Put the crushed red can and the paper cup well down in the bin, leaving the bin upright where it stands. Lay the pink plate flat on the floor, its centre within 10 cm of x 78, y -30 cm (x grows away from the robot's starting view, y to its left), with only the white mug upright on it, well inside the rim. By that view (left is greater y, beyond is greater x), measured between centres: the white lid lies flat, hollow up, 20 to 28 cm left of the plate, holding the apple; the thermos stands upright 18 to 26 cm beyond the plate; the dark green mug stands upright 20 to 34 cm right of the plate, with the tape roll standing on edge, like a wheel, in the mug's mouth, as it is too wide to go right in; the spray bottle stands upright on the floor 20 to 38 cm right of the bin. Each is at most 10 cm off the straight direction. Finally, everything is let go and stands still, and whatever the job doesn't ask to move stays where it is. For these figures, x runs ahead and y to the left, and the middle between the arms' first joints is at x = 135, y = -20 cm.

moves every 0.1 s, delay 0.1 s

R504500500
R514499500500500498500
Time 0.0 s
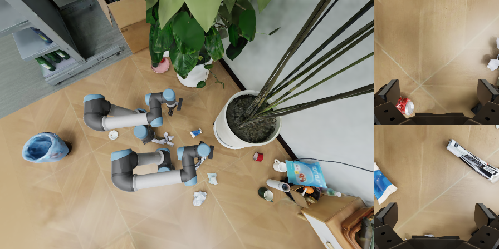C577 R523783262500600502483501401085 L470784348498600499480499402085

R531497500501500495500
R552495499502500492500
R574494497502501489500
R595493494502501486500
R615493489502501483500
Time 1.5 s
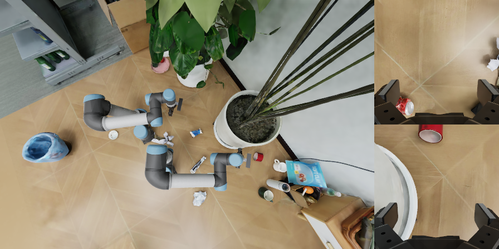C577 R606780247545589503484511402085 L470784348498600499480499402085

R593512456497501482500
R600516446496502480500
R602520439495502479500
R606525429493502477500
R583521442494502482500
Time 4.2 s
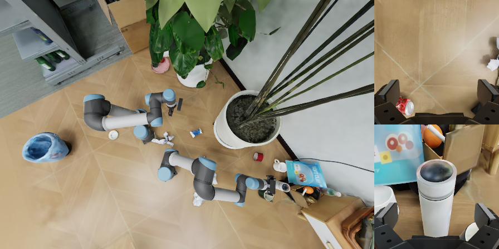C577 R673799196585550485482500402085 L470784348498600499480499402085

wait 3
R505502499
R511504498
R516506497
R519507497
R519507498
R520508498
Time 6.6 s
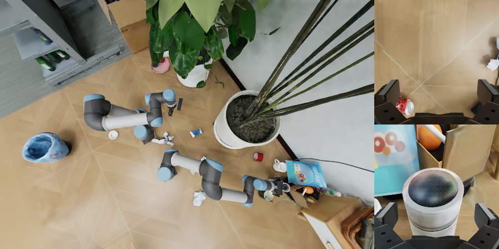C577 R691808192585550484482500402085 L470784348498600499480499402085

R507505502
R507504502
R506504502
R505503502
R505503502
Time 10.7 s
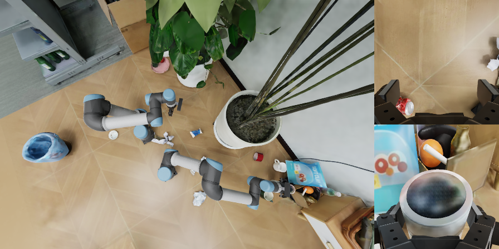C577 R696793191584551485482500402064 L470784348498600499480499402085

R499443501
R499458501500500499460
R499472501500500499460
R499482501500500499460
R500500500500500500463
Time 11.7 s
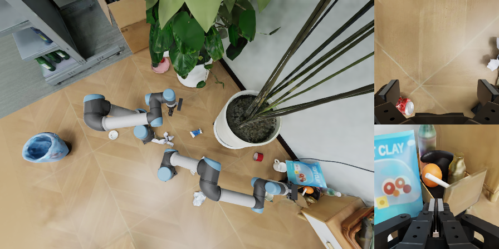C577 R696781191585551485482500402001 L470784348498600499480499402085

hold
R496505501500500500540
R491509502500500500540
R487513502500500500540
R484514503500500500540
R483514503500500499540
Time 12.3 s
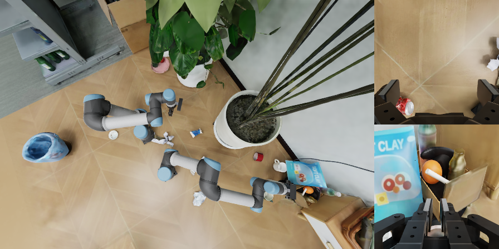C577 R694784192584551485482500402025 L470784348498600499480499402085

R482514503500500499540
R485510502500500499540
R485510502500500499540
R485510501500500499538
R484511501500500500526
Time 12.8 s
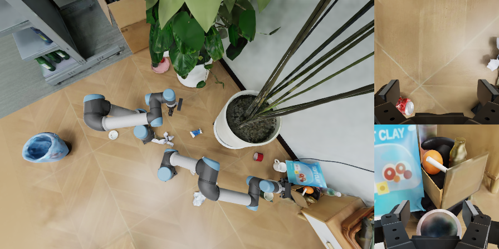C577 R690789193585551485482500402073 L470784348498600499480499402085

R483512501500500500512
R483511502
R483511502
R485510501
R486509501
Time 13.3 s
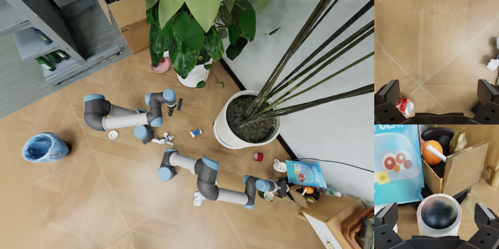C577 R685793194585551485482500402085 L470784348498600499480499402085

R487507501
R488506500
R489505500
R490505500
R491504500
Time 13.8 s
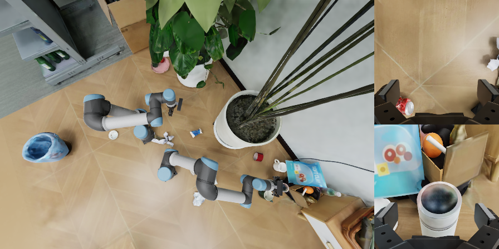C577 R682796194584551485482500402085 L470784348498600499480499402085

R492503500
R493503500
R494502500500499499500
R494502500
R495501500
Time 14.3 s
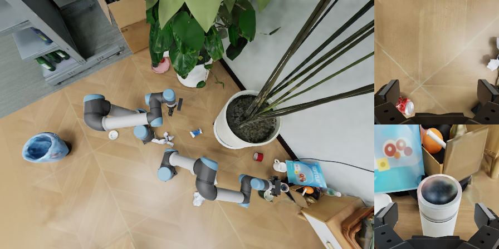C577 R680798195585551485482500402085 L470784348498600499480499402085

R495501499
R495500499
R495500499
R496499499
R496499499
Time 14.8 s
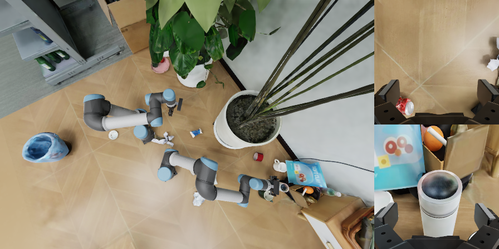C577 R679799195585551485483500401085 L470784348498600499480499402085

R496499499
R496499499
R496499499
R496500499
R496500499
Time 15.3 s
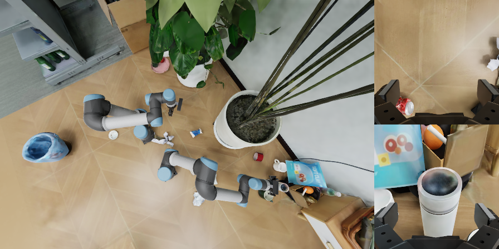C577 R678800195585551485483500401085 L470784348498600499480499402085

R496500499
R497499499
R497498499
R498497499
R498497499
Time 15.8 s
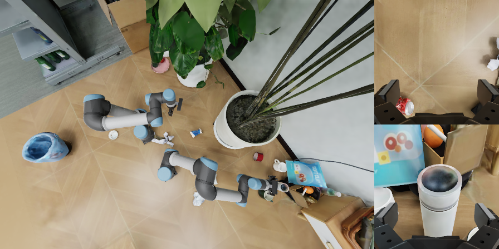C577 R677801195585551485483500401085 L470784348498600499480499402085

R499497499
R499497499
R499497499
R499497499
R499497499
R499497499
R499497499
R500498499
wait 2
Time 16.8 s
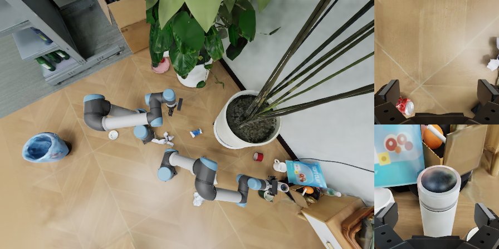C577 R677800195585550485483500401085 L470784348498600499480499402085

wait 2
R505505499
R509509498
R513513497
R516517496
R517519495500501500500
R517520495
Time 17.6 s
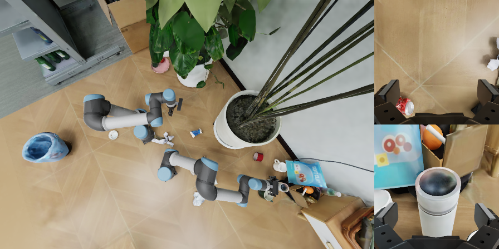C577 R680802194585550485483500401085 L470784348498600499480499402085

R517519495
R517518496
R517516497
R516515498
R515514499
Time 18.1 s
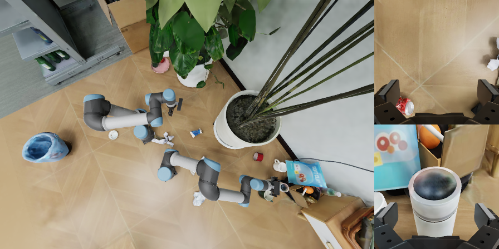C577 R684805192585550485482500402085 L470784348498600499480499402085

R513513500
R512513500
R511512501
R510512501
R509511501
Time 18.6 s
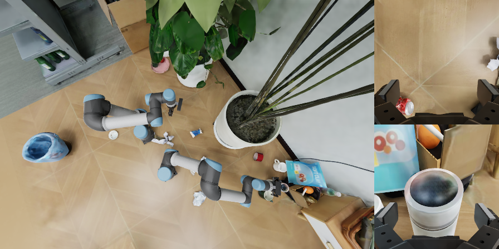C577 R688807192586549484482500402085 L470784348498600499480499402085

R508510501
R508510501
R507510501
R506510501
R506509501
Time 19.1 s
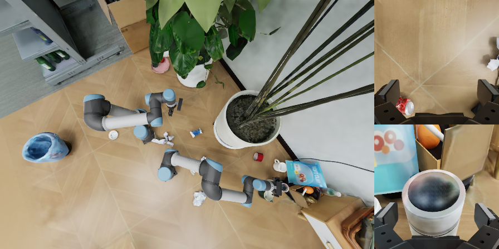C577 R690809191586549484482500402085 L470784348498600499480499402085

R505509502
R505509502
R505509502
R505508502
R504508502
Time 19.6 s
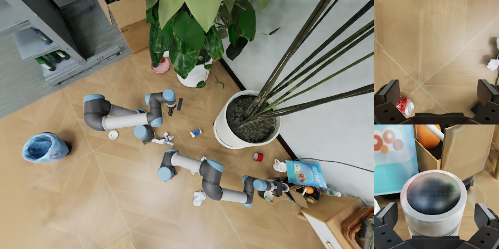C577 R691809191586549484482500402085 L470784348498600499480499402085

R504508502
R504508501
R504509501
R505509501
R505509502
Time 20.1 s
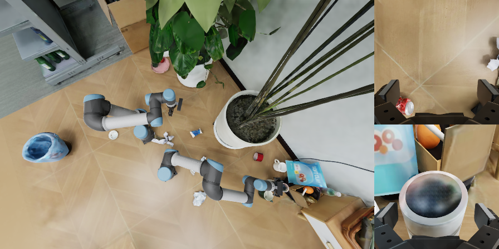C577 R692810191586549484482500402085 L470784348498600499480499402085

R504508502
R503508502
R502507502
R501507502
R501506502
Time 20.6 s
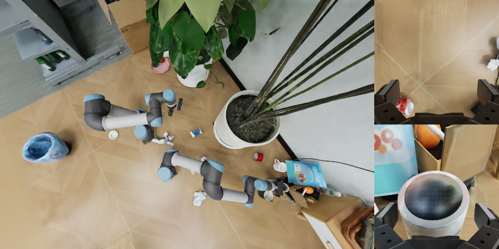C577 R693811191585550484482500402085 L470784348498600499480499402085

R500504502
R500503501
R500502501
R500502501
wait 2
R500501501500500500460
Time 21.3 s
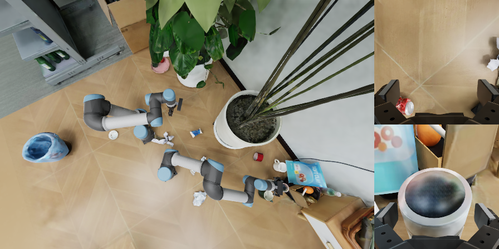C577 R693812191585550485482500402085 L470784348498600499480499402085

R500501500500500500460
R500500500500500500460
hold
R500500500500500500460
R500500500500500500460
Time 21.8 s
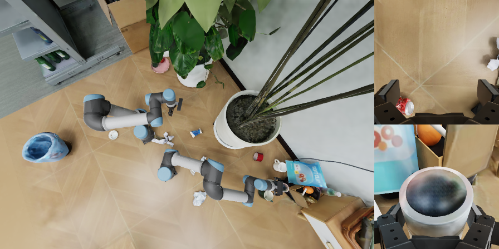C577 R693812191585550485482500402064 L470784348498600499480499402085

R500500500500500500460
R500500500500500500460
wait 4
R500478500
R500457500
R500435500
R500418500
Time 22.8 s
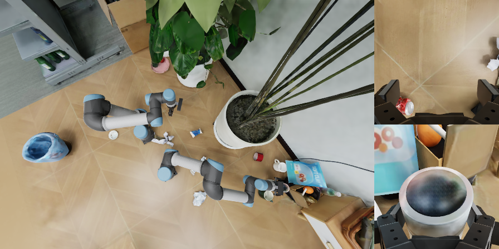C577 R693808191585551485482500402064 L470784348498600499480499402085

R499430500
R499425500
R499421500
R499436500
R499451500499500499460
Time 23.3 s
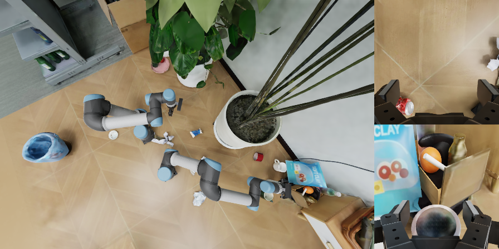C577 R694788191585551485482500402054 L470784348498600499480499402085

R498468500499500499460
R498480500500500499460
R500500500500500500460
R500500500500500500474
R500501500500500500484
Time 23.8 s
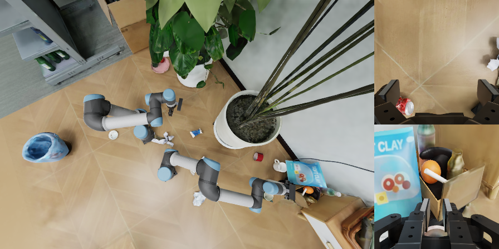C577 R694782191585551484482500402010 L470784348498600499480499402085

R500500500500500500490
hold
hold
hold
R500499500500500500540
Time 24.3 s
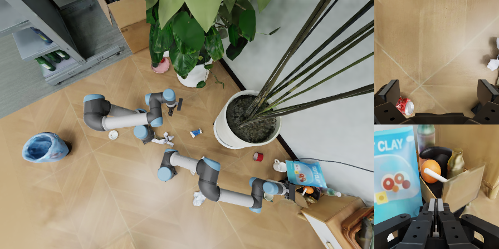C577 R694782191585551485482500402001 L470784348498600499480499402085

R500499500500500500540
R500499500500500500540
R500499500500500500540
R500499500500500500540
R500499500500500500540
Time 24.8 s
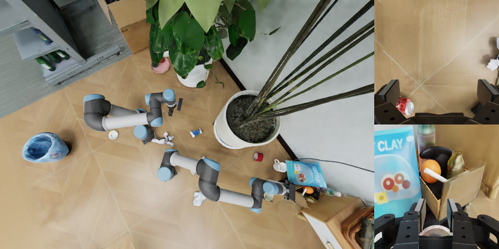C577 R694782191585551485482500402033 L470784348498600499480499402085

R500499500500500500540
R500499500500500500540
R500499500500500500538
R500499500500500500526
R500500500500500500512
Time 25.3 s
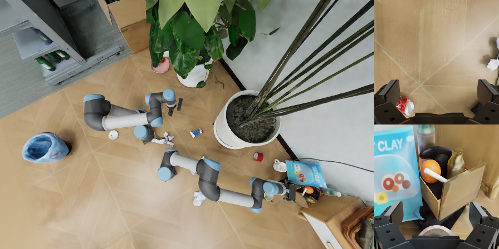C577 R694782191584551485482500402081 L470784348498600499480499402085

hold
hold
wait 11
R499503500500500499500
R497509500499500497500
R493518500499500495500
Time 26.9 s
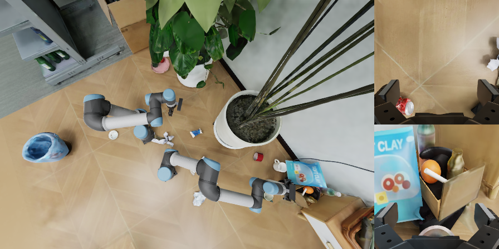C577 R693783191585551484482500402085 L470784348498600499480499402085

R487529501499500492500
R481539502498500490500
R473546503498500488500
R465550504498500486500
R459550505498500486500
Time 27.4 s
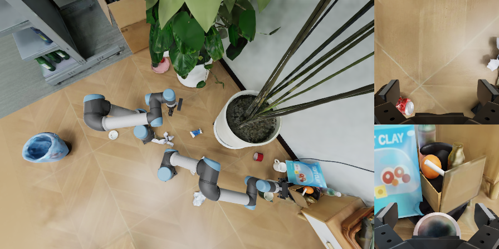C577 R688792192589542484482500402085 L470784348498600499480499402085

R454547506498500486500
R454542507498500487500
R457534507498500489500
R466525505498500492500
R477517503499500495500
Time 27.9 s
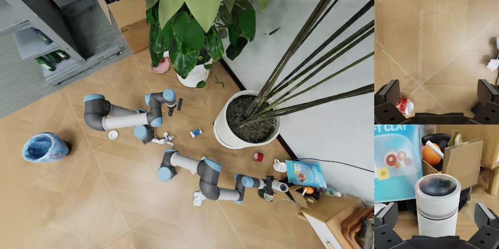C577 R676804195594529483482500402085 L470784348498600499480499402085

R486511501499500497500
R493507499
R497504498
R499503498
R499503498
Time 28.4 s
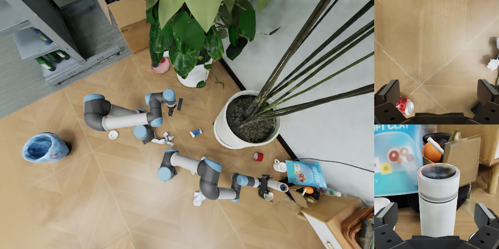C577 R672806196595526483482500402085 L470784348498600499480499402085

R500503498
R500502498
R500502498
R500502497
R500502497
R500502498
R500502498
R500502498
R500502498
R500502498
R500502498
R500502498
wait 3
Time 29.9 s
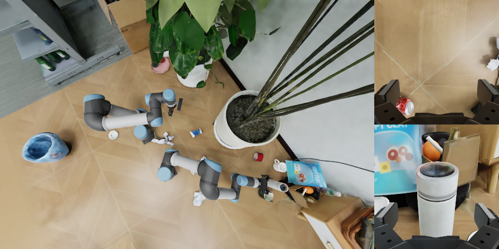C577 R672807195595526483482500402085 L470784348498600499480499402085

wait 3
R505502500
R510506499
R514509498
R517512497
R516511498
R517510498
